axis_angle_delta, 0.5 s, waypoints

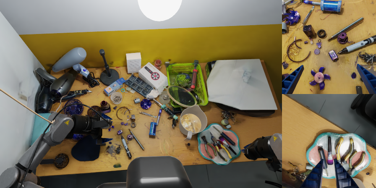R 234 -508 116, 12 8 -99, -56 83 0, 20. L 362 158 78, 10 -68 -73, -100 -5 -8, 101. Camera 73 17 1111, 43 -2 -90, -3 -100 1

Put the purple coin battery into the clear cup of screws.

right position: 0.0 0.0 0.0; rotation: -0.36 -0.93 0.01 0.1; gripper: 2.0
left position: 2.0 -6.5 -2.1; rotation: 0.64 0.07 -0.76 23.0
